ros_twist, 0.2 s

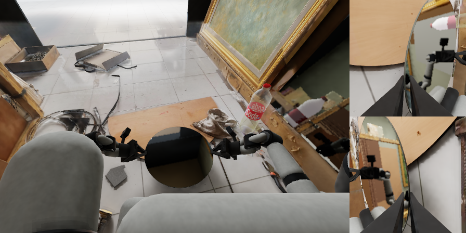R 460 -123 81, 25 72 -64, 1 -67 -75, 8. L 452 204 84, 28 -70 -66, 2 -68 73, 9. Base. Camera 64 61 731, 69 0 -72, 0 -100 0

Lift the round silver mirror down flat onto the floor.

right_twist: {linear: {x: 0.000, y: -0.002, z: 0.001}, angular: {x: 0.00, y: 0.00, z: 0.00}}
right_gripper: {position: 0.004}
left_twist: {linear: {x: 0.000, y: 0.000, z: 0.000}, angular: {x: 0.00, y: 0.00, z: 0.00}}
left_gripper: {position: 0.005}
cmd_vel: {linear: {x: -0.049, y: 0.004}, angular: {z: 0.00}}
